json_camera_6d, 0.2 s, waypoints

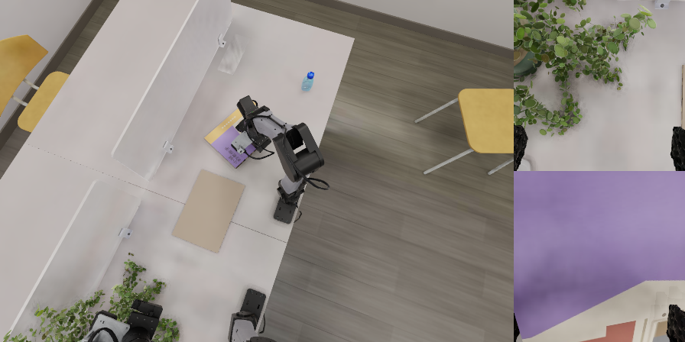R -19 -132 1119, -12 16 98, -70 -72 4, 92. L -300 376 672, -43 10 90, 35 -90 27, 94. Camera 1059, 0 -29 -96
{"right": {"position": [-0.019, -0.132, 1.119], "rotation": [-0.709, 0.678, -0.195, -0.696, -0.717, 0.035], "gripper": 0.092}, "left": {"position": [-0.300, 0.376, 0.672], "rotation": [-0.832, -0.427, -0.353, 0.348, -0.899, 0.266], "gripper": 0.094}}

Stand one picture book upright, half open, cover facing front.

{"right": {"position": [-0.036, -0.151, 1.100], "rotation": [-0.715, 0.671, -0.198, -0.675, -0.736, -0.057], "gripper": 0.092}, "left": {"position": [-0.300, 0.376, 0.672], "rotation": [-0.832, -0.427, -0.353, 0.349, -0.899, 0.265], "gripper": 0.094}}
